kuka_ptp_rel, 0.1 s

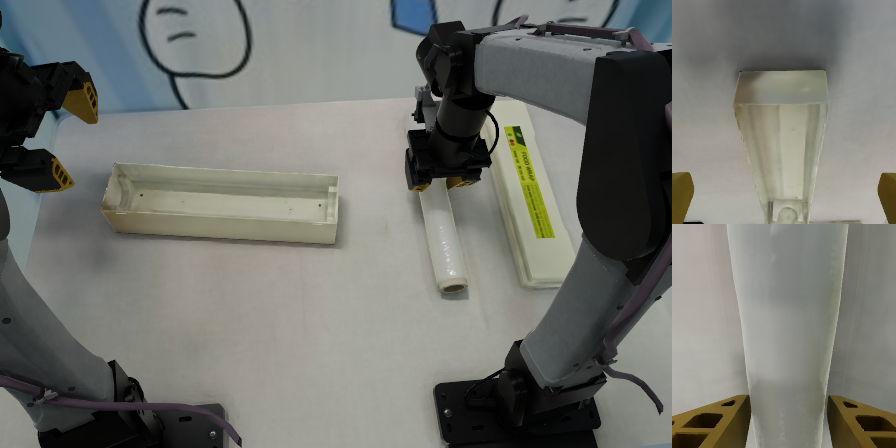R joints 9 106 69 -55 1 8, 316 -181 41, -2 -1 -100, 1 -100 1, 38. L joints 18 113 100 -85 14 -62, 337 298 139, -6 -26 -96, 99 -15 -2, 93. Camera -38 27 637, 44 -8 -89, -9 -99 4

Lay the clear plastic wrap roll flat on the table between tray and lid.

R: PTP_REL {A1 0.00, A2 0.00, A3 -0.03, A4 0.11, A5 -0.04, A6 0.12}
R: GRIP(63.8)
L: GRIP(93.5)
